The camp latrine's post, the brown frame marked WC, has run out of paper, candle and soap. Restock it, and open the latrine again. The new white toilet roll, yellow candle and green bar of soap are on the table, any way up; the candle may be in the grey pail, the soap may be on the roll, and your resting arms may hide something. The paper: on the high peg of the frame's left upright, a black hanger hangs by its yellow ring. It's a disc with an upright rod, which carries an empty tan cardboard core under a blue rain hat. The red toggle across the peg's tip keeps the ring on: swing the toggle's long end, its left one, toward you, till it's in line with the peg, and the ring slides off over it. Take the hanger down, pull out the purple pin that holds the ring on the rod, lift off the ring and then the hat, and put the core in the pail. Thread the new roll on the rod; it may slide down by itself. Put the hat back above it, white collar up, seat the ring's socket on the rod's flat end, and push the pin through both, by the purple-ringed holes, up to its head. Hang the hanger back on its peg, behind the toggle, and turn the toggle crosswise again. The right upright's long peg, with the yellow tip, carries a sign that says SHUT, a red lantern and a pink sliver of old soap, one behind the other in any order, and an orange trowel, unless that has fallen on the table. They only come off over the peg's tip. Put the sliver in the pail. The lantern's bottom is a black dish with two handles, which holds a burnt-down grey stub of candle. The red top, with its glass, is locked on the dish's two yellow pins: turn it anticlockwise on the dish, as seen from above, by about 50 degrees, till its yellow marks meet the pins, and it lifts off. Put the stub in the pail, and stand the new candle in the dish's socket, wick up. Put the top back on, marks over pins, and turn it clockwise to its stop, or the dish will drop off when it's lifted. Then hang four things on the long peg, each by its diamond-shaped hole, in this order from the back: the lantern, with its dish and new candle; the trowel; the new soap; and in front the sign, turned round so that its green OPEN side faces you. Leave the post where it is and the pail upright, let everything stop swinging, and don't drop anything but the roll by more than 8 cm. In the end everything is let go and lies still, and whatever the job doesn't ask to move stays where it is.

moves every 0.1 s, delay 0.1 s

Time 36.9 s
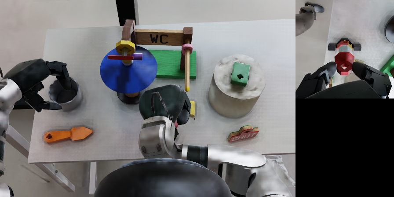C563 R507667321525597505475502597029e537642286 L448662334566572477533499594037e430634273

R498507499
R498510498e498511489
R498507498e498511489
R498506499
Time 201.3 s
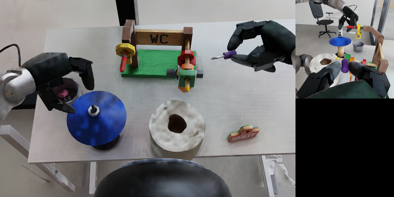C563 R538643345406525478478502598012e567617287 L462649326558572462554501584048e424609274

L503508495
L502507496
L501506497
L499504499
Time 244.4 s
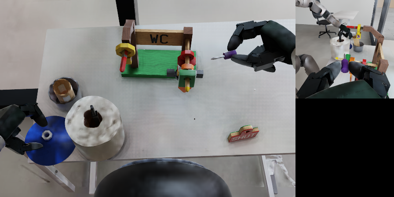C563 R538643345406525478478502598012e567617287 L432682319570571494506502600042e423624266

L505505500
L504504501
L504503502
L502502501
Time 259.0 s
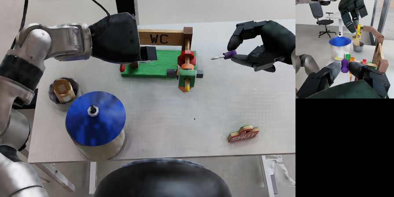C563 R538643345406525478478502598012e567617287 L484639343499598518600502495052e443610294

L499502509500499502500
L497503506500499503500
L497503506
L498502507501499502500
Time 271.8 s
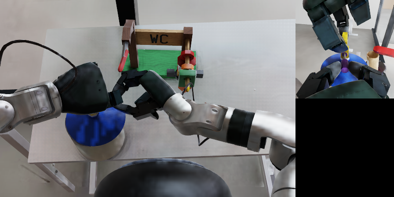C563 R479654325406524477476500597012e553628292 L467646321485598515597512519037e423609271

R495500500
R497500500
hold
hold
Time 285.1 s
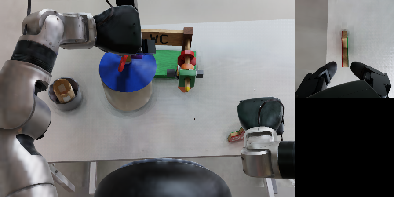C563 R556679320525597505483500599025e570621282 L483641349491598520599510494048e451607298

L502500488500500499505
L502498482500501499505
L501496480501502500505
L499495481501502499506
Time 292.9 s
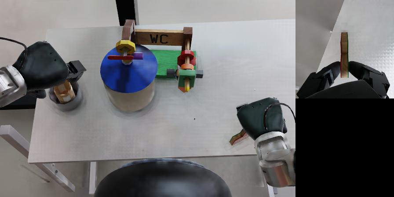C563 R556679320522596516453497588010e573615280 L448652334501600502587498549052e424612274

R493502503500476500494
R493499504500476500494
R493498504499476499494
R492498505499476499494
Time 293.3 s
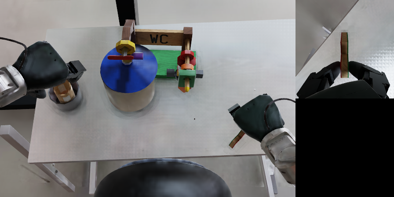C563 R553678322517596522430496571010e574611280 L448652334501600502587498549052e424612274

R491498505499477500494
R492500506499477500494e499499502
R490501506499476500494
R489500509500476500494
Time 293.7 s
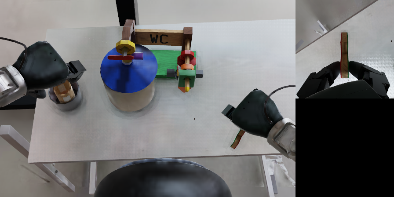C563 R550678324511596525413497548010e573609281 L448652334501600502587498549052e424612274

R489500510500477500494
R491500511500477500494
R492501511500477500494
R492503510500478499494
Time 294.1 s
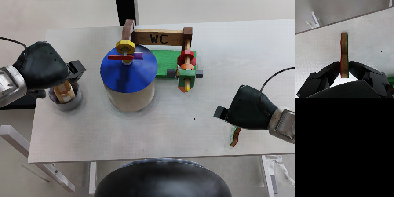C563 R546679327502596527402497520010e570611285 L448652334501600502587498549052e424612274

R492504509500479498494
R496502507500487498494
R500503505501494498494
R501505503
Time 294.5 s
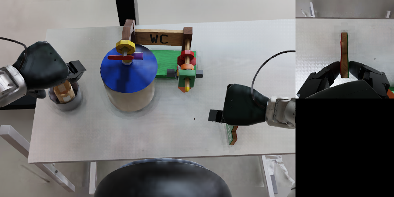C563 R543681329498597526400499497010e565614290 L448652334501600502587498549052e424612274

R500507503501499500494
R500507504501499500494
R501505504
R501505503
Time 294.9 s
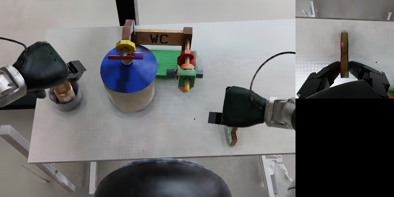C563 R542683329498597526400500494010e563617290 L448652334501600502587498549052e424612274

R501505503
R500503503
R500500503
R500500503
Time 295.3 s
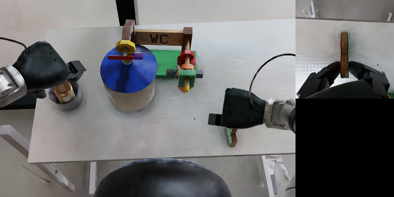C563 R543685329498597526400500494010e562618290 L448652334501600502587498549052e424612274

R500500503
R500499503501501500522
R500499502501501500522
R500500502501501500514
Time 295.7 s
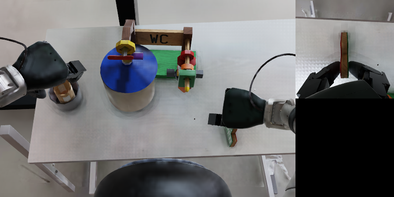C563 R543685329498597526400500494013e562618290 L448652334501600502587498549052e424612274

R500499502500501501511
R500499502500500501508
R500500500500500500507
R500500500500500500506
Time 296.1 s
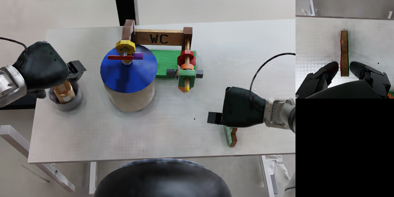C563 R543685330498596526400500495020e562619290 L448652334501600502587498549052e424612274

R500500499500500500505
R501500500500500500505
R501500500500500500505
R501500500500500500505
R500500500500500500505
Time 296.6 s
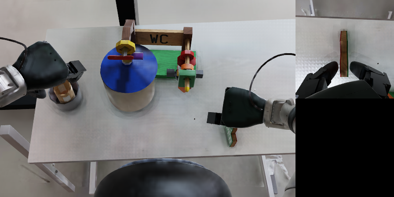C563 R543685330498596526400499495021e562618290 L448652334501600502587498549052e424612274

R500500500500500500505
R500491498
R499482496
R499475495500501501500
R497476494499501502500
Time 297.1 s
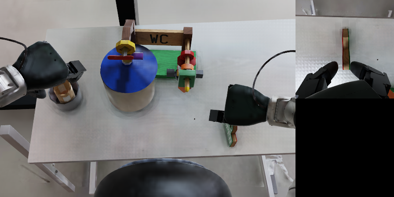C563 R543681330498596527400499496022e564614290 L448652334501600502587498549052e424612274

R498477494499502502500
R498477494499502502500
R498475489500503504500
R498473486501504505500
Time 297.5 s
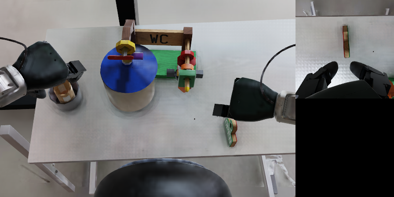C563 R544672328497596527400497500022e569607286 L448652334501600502587498549052e424612274

R499479478502510505506
R499485471503514505506e524491461
R496494473502518505508e520499466
R491497481502518505508
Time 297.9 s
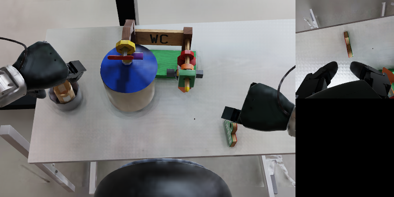C563 R548665320498596529402492517023e576601276 L448652334501600502587498549052e424612274

R488499491501518505509
R492500495499521505508
R492499500498521505509
R493497503498522504508
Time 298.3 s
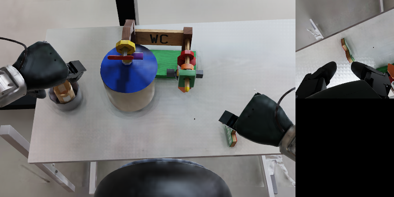C563 R546666316500596529409488540027e579602270 L448652334501600502587498549052e424612274

R492495506497522503510
R490495507496522503509
R491496507496522503511
R492497506495522502510
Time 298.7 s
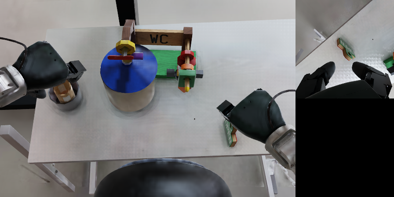C563 R545665318505597524424488564032e578604272 L448652334501600502587498549052e424612274

R496498505495522502511
R497499504494521503509
R499500503494521504508
R499500503495521505506
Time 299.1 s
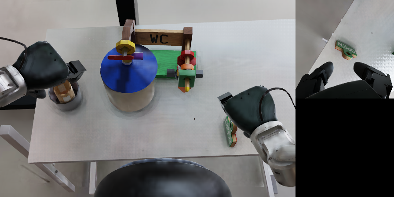C563 R544665319508598515445492583038e576607277 L448652334501600502587498549052e424612274

R500499503495521505505
R500497505496521506505
R499495508497521507505e495516505
R499495510497521507505
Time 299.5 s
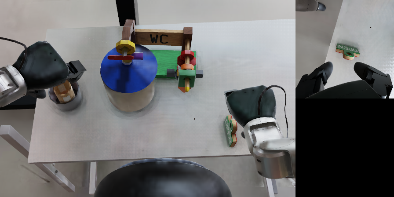C563 R545667320506600505469497595040e574612280 L448652334501600502587498549052e424612274

R498499509498519506500
R498504507498516504500
R499503504499510503500
R499502505502504501500
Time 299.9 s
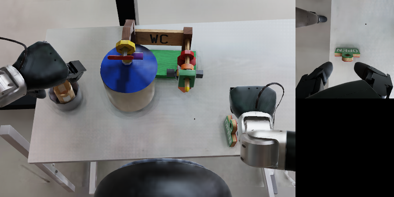C563 R545669321501600498490502600040e571618282 L448652334501600502587498549053e424612274

R498503504
R497505503
R497505503
R496505503
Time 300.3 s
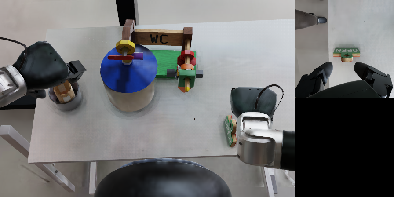C563 R546671321501600498494502600040e571620282 L448652334501600502587498549053e424612274

R496505503
R496503503
R496500503
R495498503
